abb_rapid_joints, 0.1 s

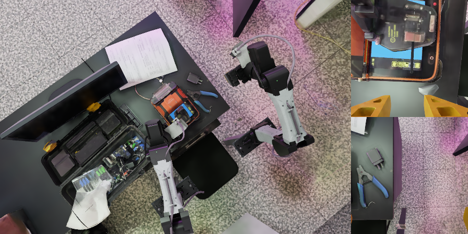R joints -12 77 97 -83 -5 -12, 280 -273 308, 47 0 -88, 2 -100 1, 94. L joints -22 76 57 -50 21 58, 249 71 140, 19 -45 -87, -98 -15 -13, 28. Camera 168 108 1429, 9 -7 -99, -59 -81 0
T_ROB_R: MoveAbsJ [-12.2,77.3,97.4,-82.6,-5.3,-11.6], vmax, fine, tool0;
T_ROB_R: g_MoveTo 94.0;
T_ROB_L: MoveAbsJ [-21.6,76.0,57.0,-50.0,21.1,58.1], vmax, fine, tool0;
T_ROB_L: g_MoveTo 27.5;

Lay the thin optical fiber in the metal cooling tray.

T_ROB_L: MoveAbsJ [-22.2,77.0,56.7,-48.9,23.2,60.1], vmax, fine, tool0;
T_ROB_L: g_MoveTo 26.8;
